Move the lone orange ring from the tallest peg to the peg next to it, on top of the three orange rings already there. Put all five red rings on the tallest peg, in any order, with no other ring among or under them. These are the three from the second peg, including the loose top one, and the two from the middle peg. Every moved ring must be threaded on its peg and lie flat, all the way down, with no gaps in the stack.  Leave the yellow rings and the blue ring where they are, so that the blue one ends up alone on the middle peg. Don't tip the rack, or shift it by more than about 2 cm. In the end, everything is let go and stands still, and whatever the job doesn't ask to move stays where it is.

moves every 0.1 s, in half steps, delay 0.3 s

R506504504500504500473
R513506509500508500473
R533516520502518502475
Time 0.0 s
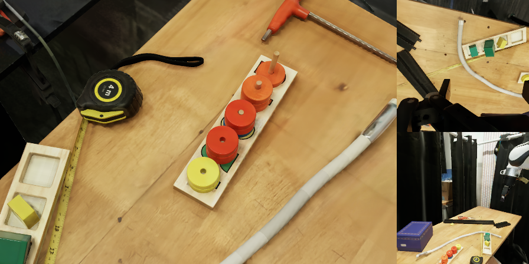C562 R428565276523597497546492589084e359482384

R550524532504526502485
R575538545504540504493
R592548555504552504500
R611560570506564504500
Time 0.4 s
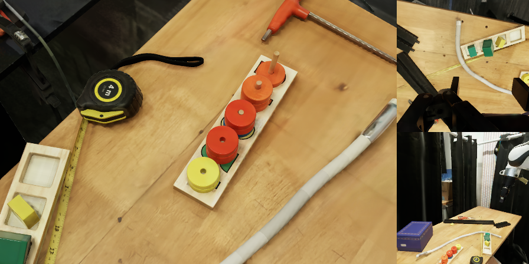C562 R430566278522598497549491587061e359482385

R625568579508572505500
R630572583508578505500
R634574584508582505500
R635576582508584505500
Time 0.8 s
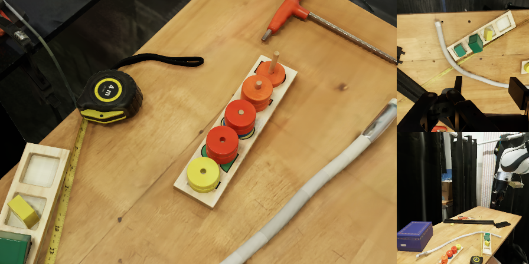C562 R444572287517598495570491571057e364481385

R637576582510586505500
R637576580510586505500
R643572576512586505500
R647570575512584505500
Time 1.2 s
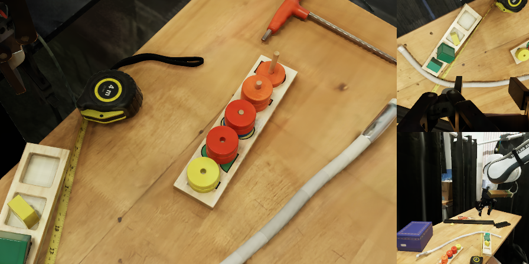C562 R465582302511599493592492538057e374480383

R651572573512584505500
R651574573510582507500
R651576571510582507500
R644578566508570507500
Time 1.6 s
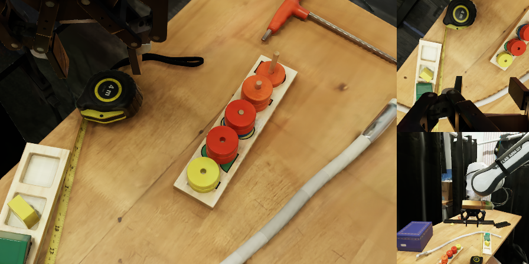C562 R485593317506600495600494496057e387480376

R636578562506558506500
R619572550504538506500
R605568544502522504500
R584556532500510502500
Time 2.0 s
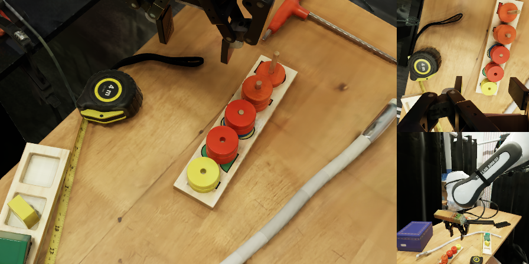C562 R505603330502600499591498459057e403484367

R570546525498506502500
R551532514
R540522507
R526512500
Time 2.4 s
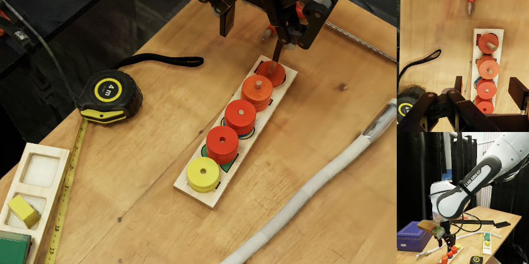C562 R519613338499600501586501449057e417490361

R516506495
R509502493
R506500494
R504500494
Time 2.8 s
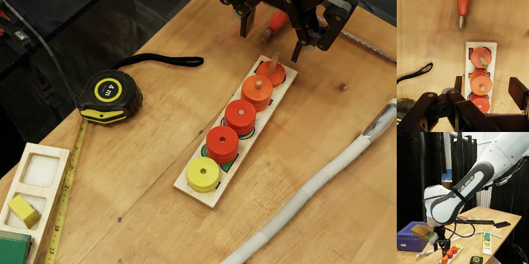C562 R524617340499600502585502448057e422493359

R502502496
hold
hold
hold
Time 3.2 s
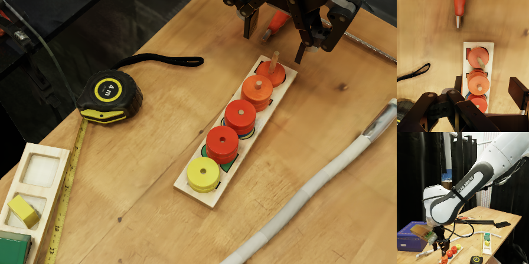C562 R525617340499600501585501448057e422494359

hold
hold
hold
R502508502
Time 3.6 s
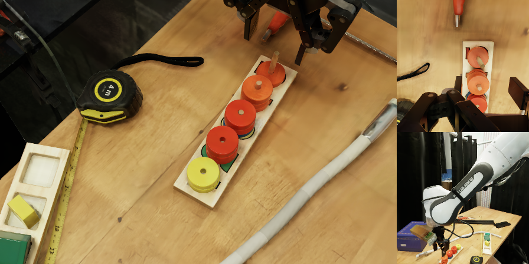C562 R525617339499600500585501447057e423494359

R504514506
R503538510
R505558514
R503574514500498498500
R499582512
R496574506
R494562504
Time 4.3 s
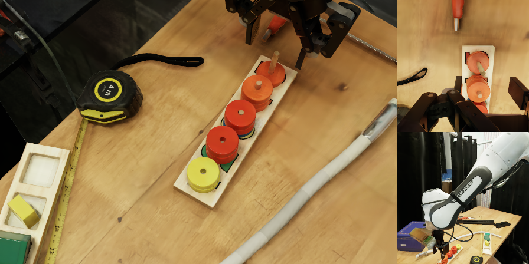C562 R526622341499600500585500447057e425496358

R494540502
R494524502
R494510502
R494502500
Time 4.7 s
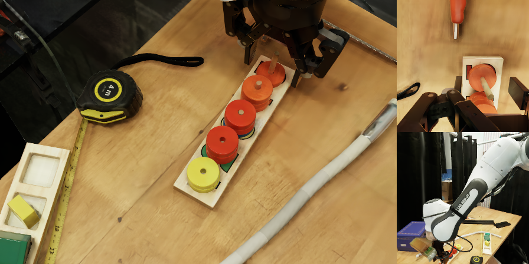C562 R526633342500600500586500448057e430500357

R494500500
R494498500
R494498502
R494498502
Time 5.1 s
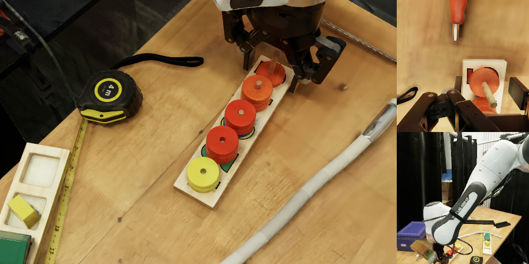C562 R526635342500600500586500448057e431501356

R494498502
R492500501
R492498501
R494498500
R496496500
R496494500
R496494500
R498498500500500500460
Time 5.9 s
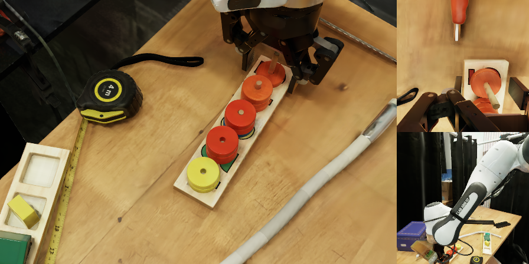C562 R526636342500600500585500448057e431501356

R500500500500500500460
R502502500500500502460
R502502500500500502460
R502502500500500502464
R502502500500500502465
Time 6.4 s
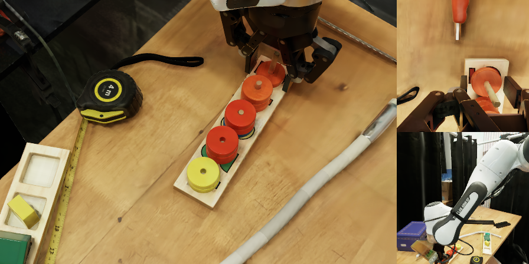C562 R525636342500600500585500448041e431501356

R496498506502500504465
R491492511501500508465
R491468509501500508490
R493444508501500508490
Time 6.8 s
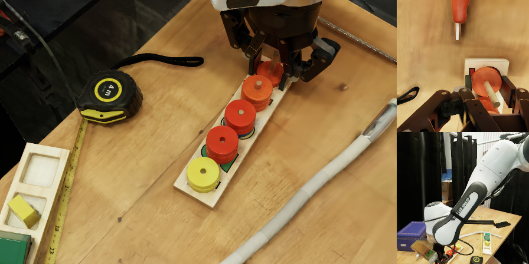C562 R525636342500600500585500448036e430501357

R498424504
R498412504
R500420506504500502490
R502430506506500500490
R492454493508500499490
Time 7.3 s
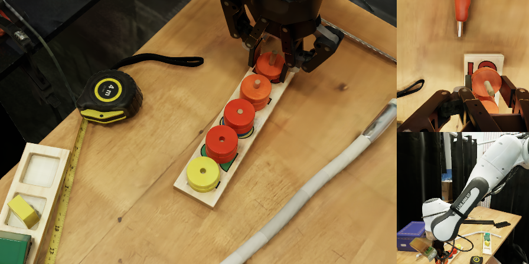C562 R525629342498600498586500448036e428498358

R481474479508498499490
R466498466508498501490
R455514457508496501490
R462528469508496501490
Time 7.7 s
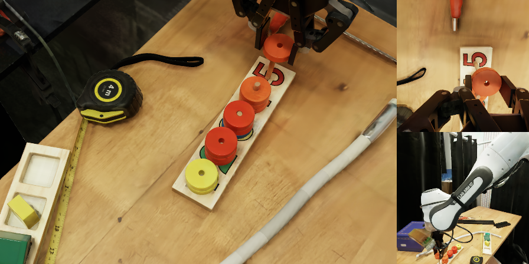C562 R526619340500600496585498447036e424495360

R475536482508496499490
R488528497508496499490
R498518506508496497490
R506510506508496497490
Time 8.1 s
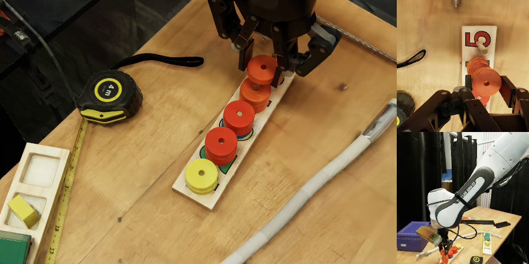C562 R520621333499600496585499447036e422494359

R508508507508496497490
R512510505508496497490
R514514503508496497490
R514514503506496498490
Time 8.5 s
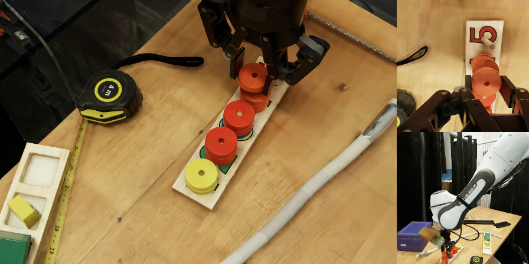C562 R518623333498600497585499447036e422494359

R512514501506496498490
R512512501506496498490
R512510501506496498490
R512508501506498498490
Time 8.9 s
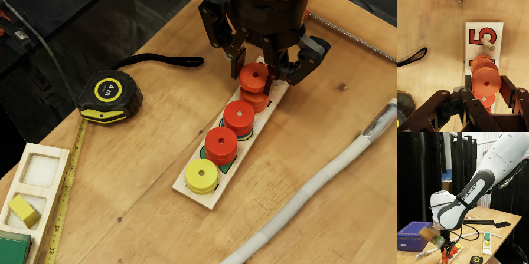C562 R519624333499600498585499447036e422494358

R512508501506498498490
R512508501
R510506501
R508504501
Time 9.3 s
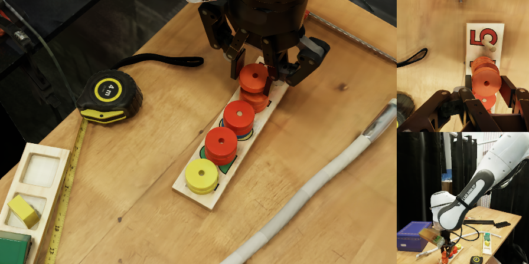C562 R519624333499600498585500448036e423494358

R506500502
R504498502
R500498504
R498498504
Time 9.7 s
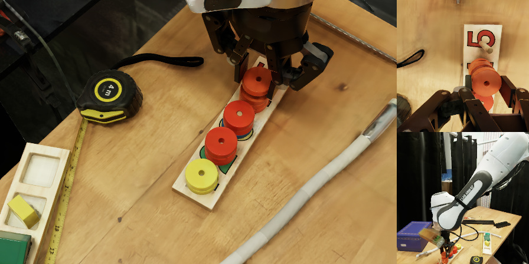C562 R520625333500600500586500448036e424495357

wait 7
R496498500
R496500498
R496500498
R496500498
R496500498
R496500498
R496500498
R496500498
hold
hold
hold
hold
R498510500
R498520500
R500520498
R502516498
R504512496
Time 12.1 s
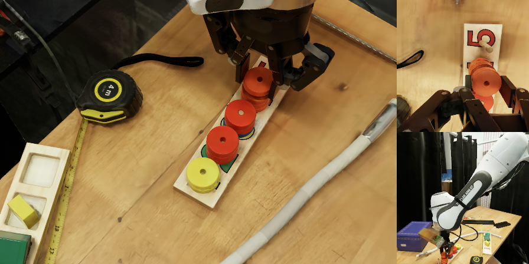C562 R520626333500600501586501448036e424496357

R506508496
R506506494
R506506494
R506506494
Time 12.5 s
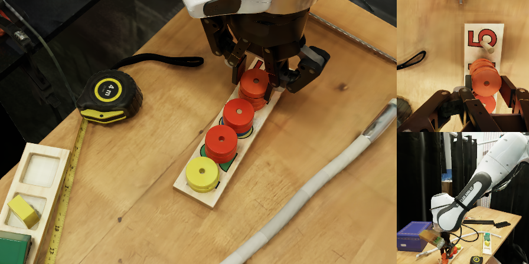C562 R519627333499600501585502448035e424496357

R506506494
R506504496
R506502498
R504500498
R504500498
hold
R502500500498500500527
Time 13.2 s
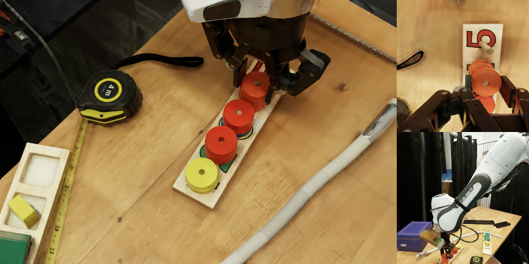C562 R520628333500600501585501448035e425496356

R502500500498500500527
R498502494498500500527
R493502485500500500520
R478504464500500502512
R466506447
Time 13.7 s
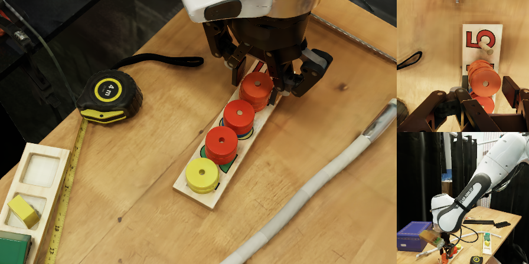C562 R520628333500600500585500448047e425496357

R451510426
R442512414
R445510426
R456506445
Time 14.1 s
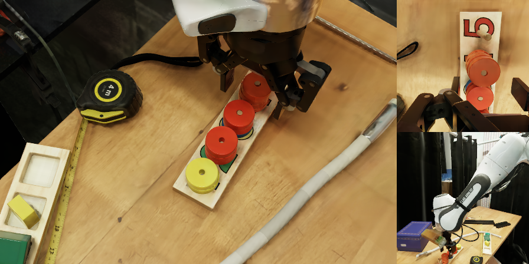C562 R518629328499600500585500447063e425496356

R472502476
R484498497
R491496507
R491496509
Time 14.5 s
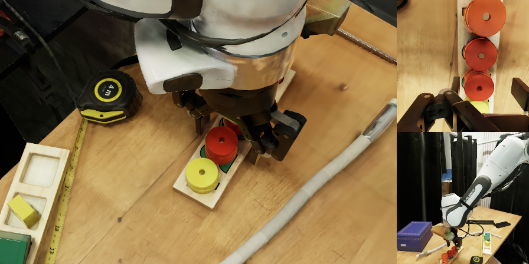C562 R511631315499600499585500447063e423497352

R491496509
R493496508
R495494508
R496492504
